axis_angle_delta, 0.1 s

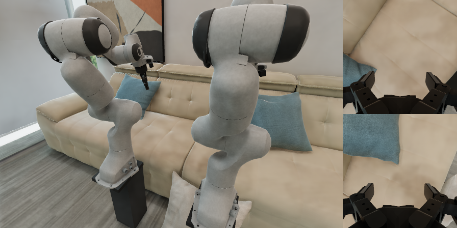R 414 -289 343, 17 -18 -97, -93 -36 -10, 85. L 403 335 345, 29 -8 -95, -78 -60 -19, 85. Camera -513 -274 659, 82 38 -44, 42 -91 0

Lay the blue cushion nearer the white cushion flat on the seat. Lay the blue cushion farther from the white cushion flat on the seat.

right position: 2.0 -1.1 0.6; rotation: -0.50 -0.23 0.84 5.9
left position: 1.9 1.9 0.6; rotation: -0.30 -0.34 0.89 9.5
